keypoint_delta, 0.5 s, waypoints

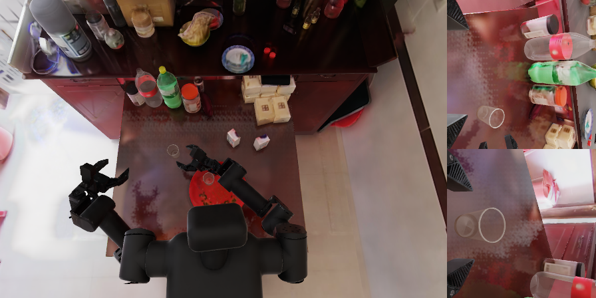R -204 1268 389, -76 50 42, 49 1 87, 87. L -456 1125 302, 33 58 74, 92 -3 -39, 103. Camera 1357, 1 95 32, 100 -1 0

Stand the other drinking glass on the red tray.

R455531526498500498504500505
